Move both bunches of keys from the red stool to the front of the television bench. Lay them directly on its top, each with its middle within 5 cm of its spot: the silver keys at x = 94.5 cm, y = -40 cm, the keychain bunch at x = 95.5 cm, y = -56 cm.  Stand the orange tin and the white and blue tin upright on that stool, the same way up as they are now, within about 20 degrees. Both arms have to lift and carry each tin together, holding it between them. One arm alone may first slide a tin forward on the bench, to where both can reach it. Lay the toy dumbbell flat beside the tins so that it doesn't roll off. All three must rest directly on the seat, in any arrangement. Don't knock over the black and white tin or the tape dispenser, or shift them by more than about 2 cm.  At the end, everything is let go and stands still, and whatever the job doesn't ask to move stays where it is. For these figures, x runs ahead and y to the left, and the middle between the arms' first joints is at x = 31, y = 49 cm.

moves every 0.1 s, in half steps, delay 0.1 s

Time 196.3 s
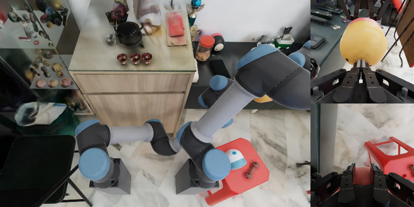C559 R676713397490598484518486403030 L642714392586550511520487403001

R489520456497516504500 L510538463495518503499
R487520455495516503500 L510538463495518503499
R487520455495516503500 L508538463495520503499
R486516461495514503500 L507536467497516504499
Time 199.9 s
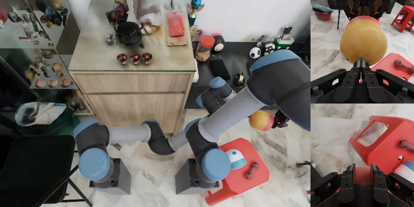C559 R672735353480597486459479411030 L641736368574553457461481410001

R471520475502514502500 L500534464498518502499
R469520475502514502500 L498534463498518502499
R468522473501516504500 L498534461498520502499
R468524471501516504500 L496536459498520500499
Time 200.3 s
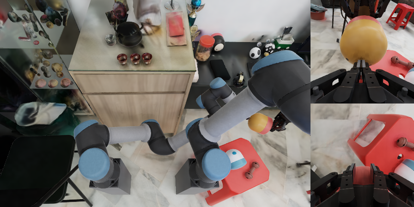C559 R671737348480597488454479414030 L641739365571552453456480412001

R466524469501516504500 L496536459498520500499
R466526469502516502500 L497536457498520500499
R466526469502518502500 L497536457498520500499
R469520475502514502500 L498532461500518502499
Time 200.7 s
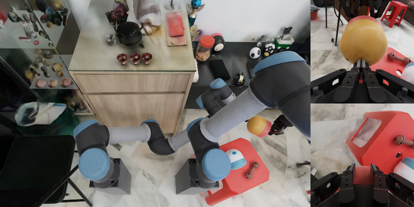C559 R669740344479597489449479417030 L640741363568552448451480415001

R469520475502514502500 L498532461500518502499
R469520475502514502500 L496532459498518500499
R468522473502516502500 L497532457498518500499
R468524471502516502500 L497532457498520500499
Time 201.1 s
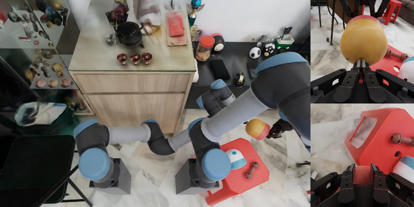C559 R666743340478597490443479421030 L639745360564552444445481419001

R466524470502518502500 L497534455498520500499
R466526469502518502500 L495534455498520500499
R466524469502518502500 L495534455498522500499
R469520475502514502500 L496530459498518500499
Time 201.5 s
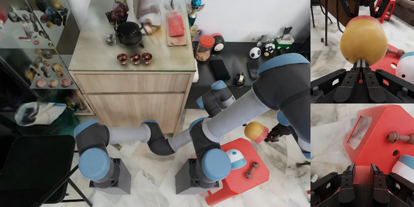C559 R664745336478597492438479425030 L638747358561552440440481422001

R469520477502514502500 L497530457498518500499
R469520477502514502500 L497530457498518500499
R467522475502516502500 L495530457498518500499
R467522475502516502500 L495532455498520502499
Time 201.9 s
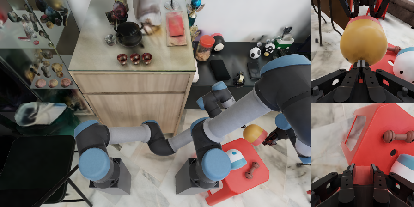C559 R662748331477597493433479429030 L637750355557551436434481427001

R467522475502516500500 L495530457498520502499
R469520477502514500500 L495530457496518501499
R471518479502514500500 L496526459496518499499
R472518482502512500500 L498520461496516499499
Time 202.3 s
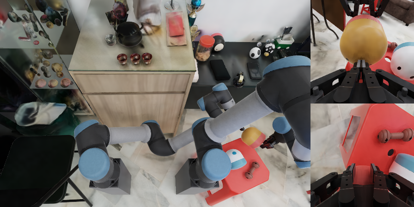C559 R659750328477597494429479433030 L636753353553551432430480431001

R474516484502510502500 L498518461498514500499
R477512488502508502500 L499514465498512500499
R479512491502508502500 L501512466498512500499
R481510493502508502500 L501512468498510500499
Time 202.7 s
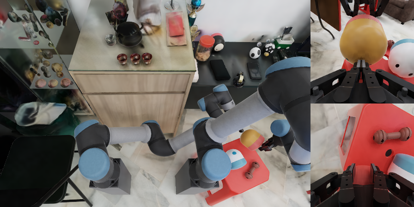C559 R658752325477597495425479437030 L635755351549551429427480435001

R481510493502508502500 L501510468498510500499
R481510495502506502500 L501508470498510500499
R481510495502506502500 L501508470498510498499
R480510497502506502500 L502506472498510498499
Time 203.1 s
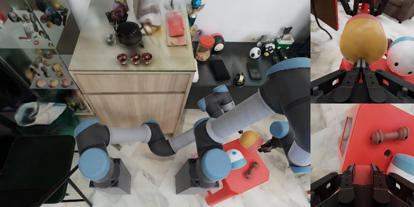C559 R657753323477597495424479439030 L635757350548550428425480437001

R482510497 L502506472498508498499
R482510499 L502504474498508500499
R484510500502504500500 L502504474498508500499
R484508500 L502502474498506500499
